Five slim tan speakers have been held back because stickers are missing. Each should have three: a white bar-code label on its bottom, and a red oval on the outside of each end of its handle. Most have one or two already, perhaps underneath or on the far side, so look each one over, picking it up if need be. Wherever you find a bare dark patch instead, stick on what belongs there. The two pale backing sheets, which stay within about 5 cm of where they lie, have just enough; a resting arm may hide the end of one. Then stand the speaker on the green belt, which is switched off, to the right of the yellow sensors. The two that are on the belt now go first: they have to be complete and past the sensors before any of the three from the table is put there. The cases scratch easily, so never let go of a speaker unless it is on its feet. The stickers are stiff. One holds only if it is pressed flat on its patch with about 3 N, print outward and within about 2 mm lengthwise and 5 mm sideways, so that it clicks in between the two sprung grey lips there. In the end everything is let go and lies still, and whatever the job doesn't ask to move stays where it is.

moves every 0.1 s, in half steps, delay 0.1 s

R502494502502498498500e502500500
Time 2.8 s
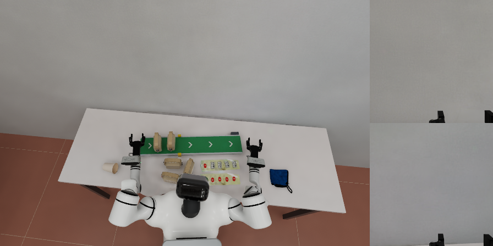C561 R607820402519506598598501481062e578768303 L419810408494495600600502506062e430764306

R505474505505494495500e507500495
R507448509510486488500e515498490
R505424509514478482500e524496484
R491408509517470479500e527498478
R468400505517462479500e528498472
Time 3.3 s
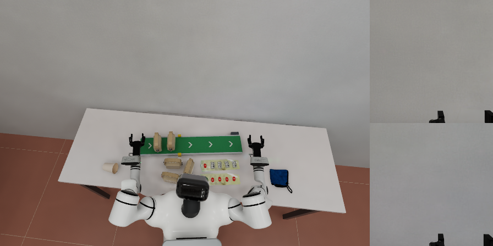C561 R605806405503496600600492497062e583766300 L419810408494495600600502506062e430764306

R439402497515452480500e531496465
R408414481511444480500e537492464
R381432461504438485500e537490462
R360452438498434488500e536488458
R348476411492430489500e537484462
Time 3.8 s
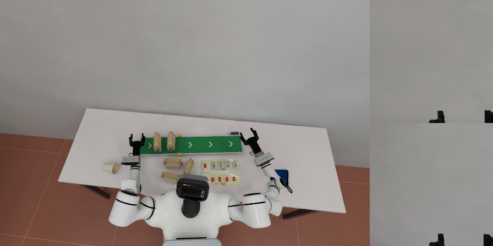C561 R582788400457491590589480541062e590765294 L419810408494495600600502506062e430764306

R350492388485432494500e535482465
R360506369479434497500e533482463
R376514358477440497500e530482467
R399514365478448499500e524484472
R422512378478456501500e519486479
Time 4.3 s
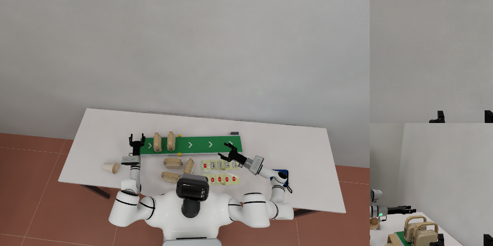C561 R545788369414504551550490586062e598761285 L419810408494495600600502506062e430764306

R448508405482468501500e514488486
R473504441490482499500e508492489
R491502477496492499500e503496495
R497502494
hold
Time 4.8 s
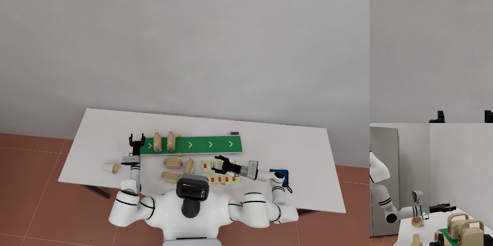C561 R535790352406508532532500595062e601759282 L419810408494495600600502506062e429764306

hold
hold
L502492498498504500500
L503486495494508499500
L488468488488516498500
L486458484484524500500
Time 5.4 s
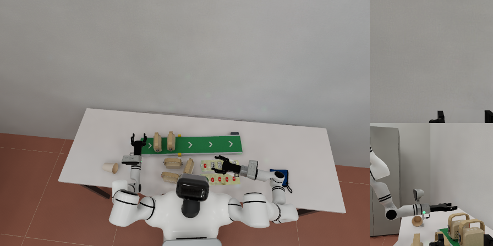C561 R535790352405508532532500595062e601759283 L423808407500499600600500500062e417759304

L485448480482528501500
L489446479482528503500e397402473
L492448475480530503500e415400472
L491456467478530503500
L491458465480530503500
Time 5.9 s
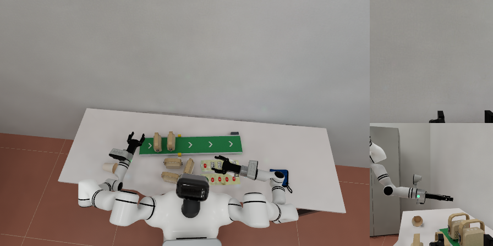C561 R535790352405508531532500595062e601759283 L424796402526515595597494475062e391737300

L495454464480530503500
L501454464480530503500
L503454465480530505500e482406499
L515462467477524505484e489410494
L523476462471518508484
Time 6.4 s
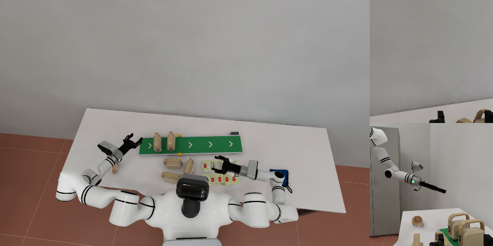C561 R535790352405508531532500595062e601759283 L427786391551535579586484452057e383710301

L536486470468510513489
L542488484470502515500
L540504498470492515500e508450503
L532516513470488516500e507478509
L531528522468486517500
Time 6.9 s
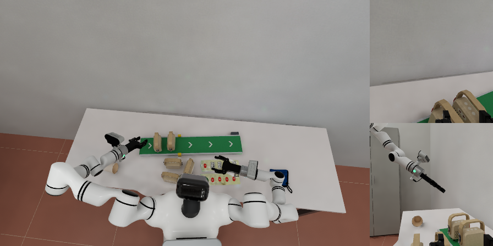C561 R535790352405508531532500595062e601759283 L436786387547559566588480456046e384694304

L533530534468486517500
L557520530470486515500
L573510528472486516500e531540574
L579508505474490516500
L581508486476490514500
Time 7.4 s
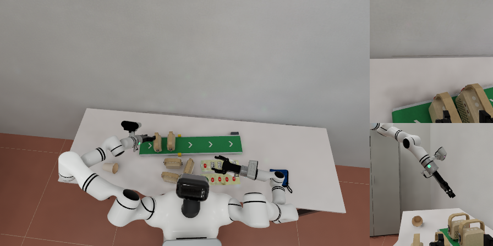C561 R535790352405508531532500595062e601759283 L448792394525583551596484478046e391698319

L565498490483494511500
L561496475485494510500
L551498464484490512500
L555498460484494512500
L535498477491498505500
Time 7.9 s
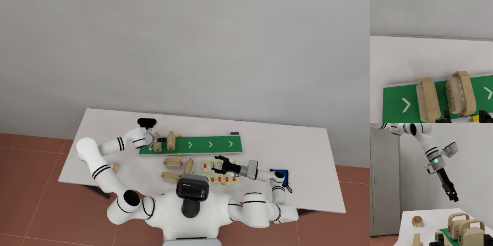C561 R535790352405508531532500595062e601759283 L461792388513591540599491489046e403699333

L523500480493498505500
L517504477491494507500
L525502476491496507500
L519502479493496505500
L514502484494496503500
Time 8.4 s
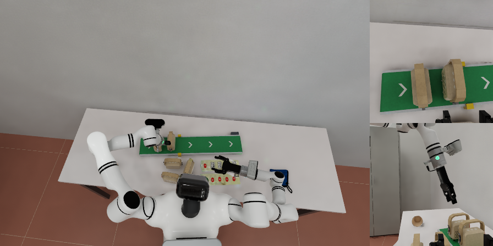C561 R535790352405508531532500595062e601759283 L466792382506594533600496494046e412698339

L510502486494498503500
L509502491
L511502492497498505500
L511502492495496505500
L517502491493496505500
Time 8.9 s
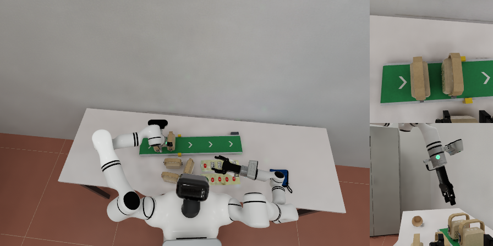C561 R535790352405508531532500595062e601759283 L468792380502595530600499497046e416698342

L509502495
L506502497
hold
hold
L502510512504500499500
L503518524506500499500
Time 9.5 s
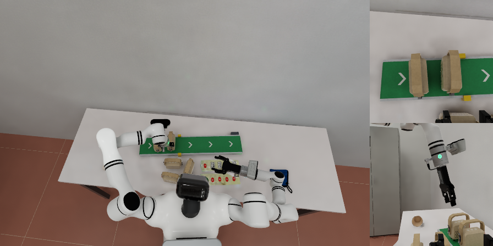C561 R535790352405508531532500595062e601759283 L470792379500596528600500498046e420698343

L506532540510500501500
L508544551514500500500
L511544545514500498500
L511542545514500498500
L509542547514502500500
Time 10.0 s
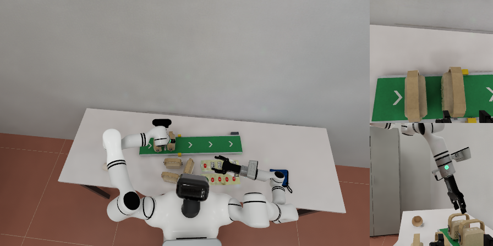C561 R535790352405508531532500595062e601759283 L471801391500592539600500499046e422705345

L508540543512502500500
L509532531508500499500
L507528521
L504526516
L504524512502500500500
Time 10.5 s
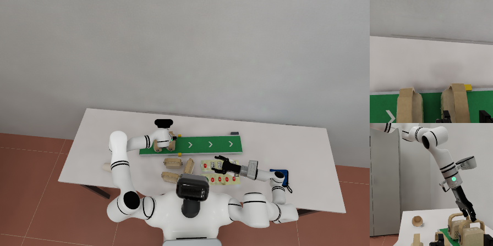C561 R535790352405508531532500595062e601759283 L472809400501589546600500499046e425712346

L503520510
L503516506
L501512506
L499514506
L499516506
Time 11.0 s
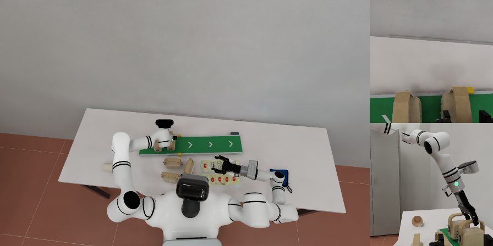C561 R535790352405508531532500595062e601759283 L473813403501588547600500499046e427715346

L501516506
L502510502500500500460
L502504500500500500460
L500502498500500500467
L500502498500500500479
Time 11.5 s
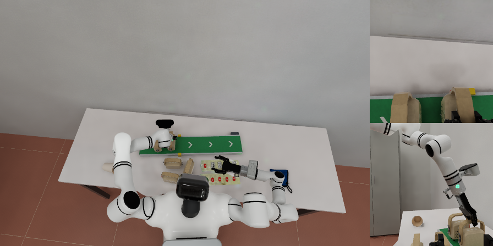C561 R535790352405508531532500595062e601759283 L473815404501588547600500499022e428717346

L500502498500500500479
L500502498500500500479
hold
hold
hold
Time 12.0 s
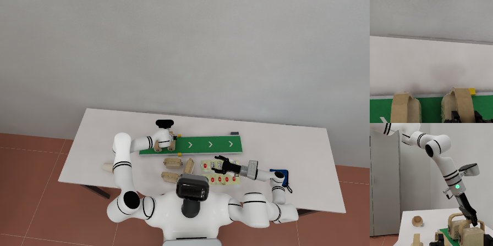C561 R535790352405508531532500595062e601759283 L473815404501588547600500499022e427716345

hold
L500486498
L500472498
L502436500499504496490
L504408501499508492490
L507410495495512482490
L508426485492516475490
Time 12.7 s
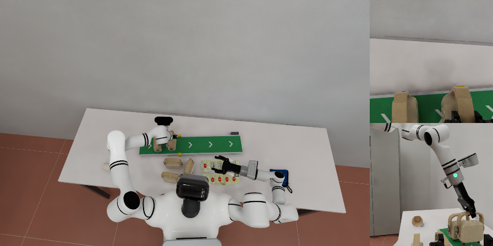C561 R535790352405508531532500595062e601759283 L475803400507590543600495493022e422710344

L507440477490518471490
L505446477490518473490
L509448476490516471490
L512448474490516471490
L508450475490516471490
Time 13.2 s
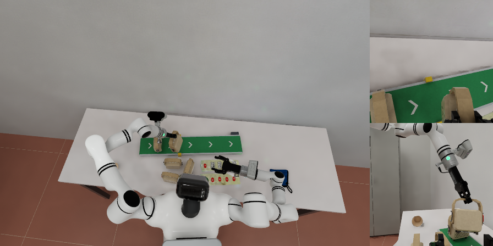C561 R535790352405508531532500595062e601759283 L480789392536588530592471475022e407704337

L510452474487516469490
L510454472487516469490
L514454470487516469490
L517454465487518469490
L519452467489518469490
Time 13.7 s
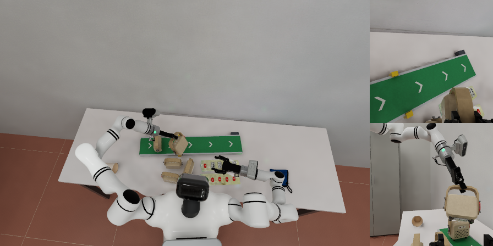C561 R535790352405508531532500595062e601759283 L483777385562577513575446463022e400709331

L519454467490518471490
L520456469490518471490
L515466478493512479490
L512476486494506485490
L507484495499504492490
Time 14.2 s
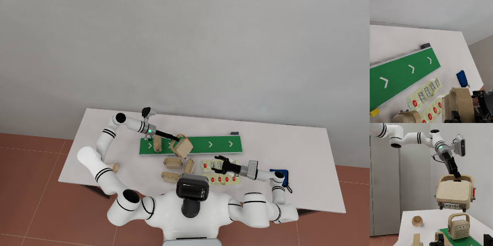C561 R535790352405508531532500595062e601759283 L486768377578563498556429458022e401715331

L504490501
L504492501
L504492501
L504492501
L503492504
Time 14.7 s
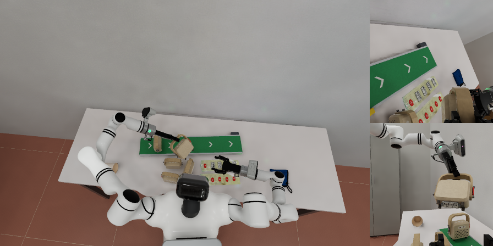C561 R535790352405508531532500595062e601759283 L487767377579561497554428457022e401716331

L502494502
L502496502
hold
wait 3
R499504496495500497469 L498500500496496503490
R499508492491502495469 L498502500493494505490
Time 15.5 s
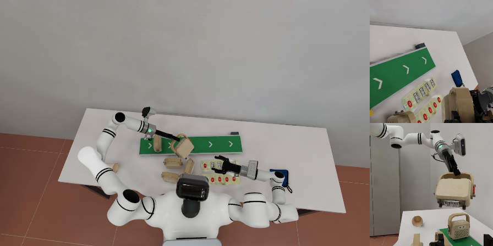C561 R534790352405509531532501595052e602758281 L487766377579561497555427459022e401715331

R496518486480504487480 L493506497486488512490
R495528482471504482500 L491510495481482519490
R495530479472504478500 L490510497481480521490
R497532478471506478500 L490508499481480521490
R497530476471508478500 L490508499481478523490
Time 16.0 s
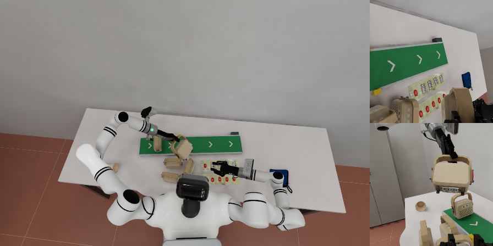C561 R532795348409530530537520591032e606753275 L486769376570571497570430483022e402709332

R497532478470508476500 L492506497481476523490
R497530478470510476500 L492506497483476521490
R497530480472510476500 L490508499485476520490
R504540487474512475500 L490508499485474522490
R510546497474512475500 L490506499485474522490
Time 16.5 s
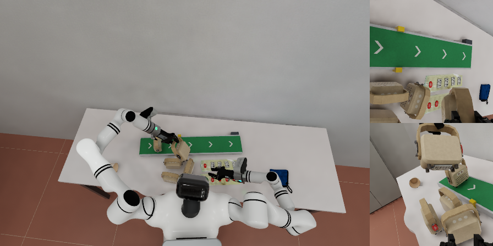C561 R531803343419553527549535579032e611746273 L484771375558582498581443511022e404701334

R515554508476512475500 L490506499487474522490
R516558516478512475500 L490508499489474522490
R511558521478514477500 L492506499489474522490
R503554522478516477500 L492506499489472522490
R495550521478516475500 L492506497491472522490
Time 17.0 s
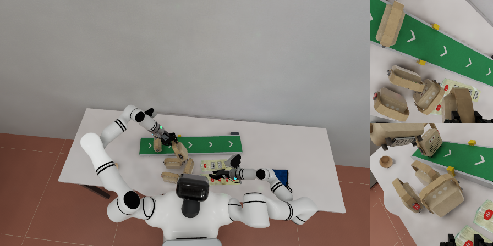C561 R535818345436574521569542560032e614743284 L482773374541591499583463541022e410693337

R487544522482514476500 L492508497493472521490
R480538515482514476500 L492506499493470521490
R475538506480516477500 L492506497493470521490
R469530498484516476500 L493508495495472521490
R466524491484518476500 L493510497495472521490
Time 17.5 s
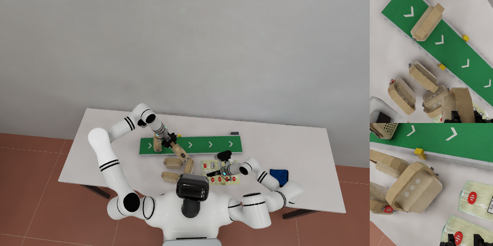C561 R533830348458590514587534536032e608748301 L480775373524597500572482567022e418686340

R469516480484518476500 L493508495495470521490
R472512472484518476500 L493508497497470521490
R480508462486518476500 L492508497499472520490
R485504464489516477500 L494508499501474518490
R490500473492510485500 L494506501502482512490
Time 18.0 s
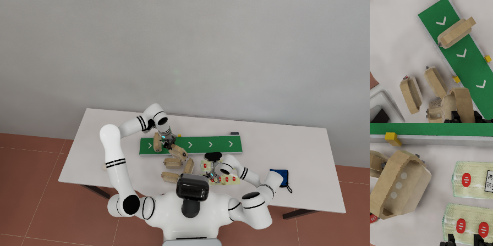C561 R529834341482598507598517513032e593755313 L478777371507600501551496586022e428683342

R495500479494508489500 L496504501501488510490
R503502479494508489500 L492504501501488510490
R501502482495506491500 L494504501501490508490
R502502486497506490500 L492504501501490508490
R504502483497506490500 L492504503501490508490
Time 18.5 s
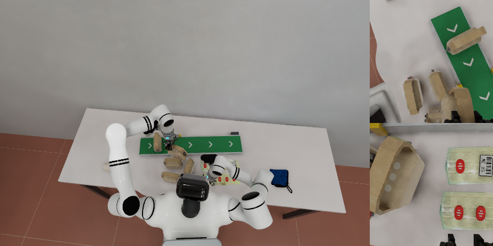C561 R529835336493600502600507504032e585758316 L478777371500600502540499592022e433682343

R500500488497504494500 L496502503501494506490
R503502490497506494500 L494502503501494508490e509514507
R504504489497508490500 L492504501501490508490e511514506
R501504492499504494500 L492508499501494506490
R497500496 L492504501
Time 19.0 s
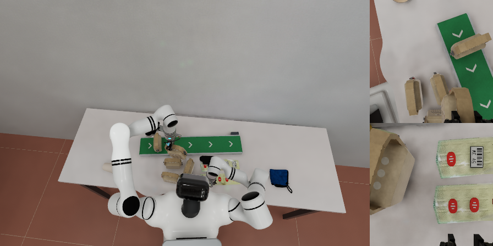C561 R530835333500600500600500498032e581759317 L478778371495600502533500594022e436683344

L496502503
L494502503
L494502503
L494502503
hold
hold
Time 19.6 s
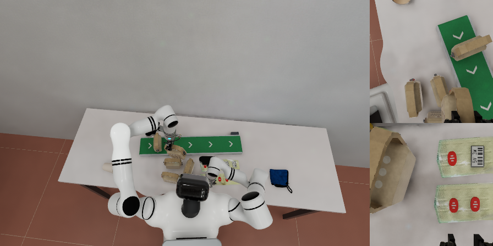C561 R529835333500600500600500498032e580759317 L477778371493600502533500595022e436683344

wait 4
R499504506
R499508510
R498506512
R496506513
R494508513
R494506511
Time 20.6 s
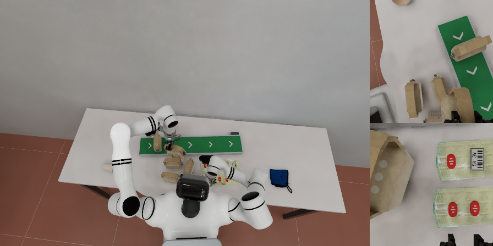C561 R530837335500600500600500498032e580759318 L477778371493600502533500595022e436683344

R494506511e498490514
R494508513e498490514
R498506512500498500500
R498506512
R496508513
